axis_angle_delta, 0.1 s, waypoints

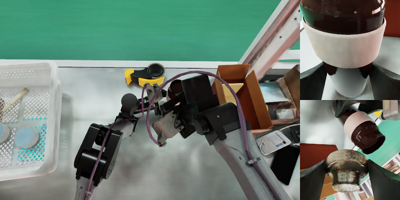R 401 -142 205, 45 17 -88, 73 50 47, 68. L 485 -122 59, 15 -98 9, -99 -16 -2, 65. Camera 149 0 786, 43 -3 -90, -6 -100 0

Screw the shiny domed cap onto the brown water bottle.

right position: 0.1 0.0 0.0; rotation: -0.19 -0.88 0.44 0.5; gripper: 2.7
left position: -0.8 0.2 -1.4; rotation: 0.81 -0.53 -0.26 2.0; gripper: 2.4
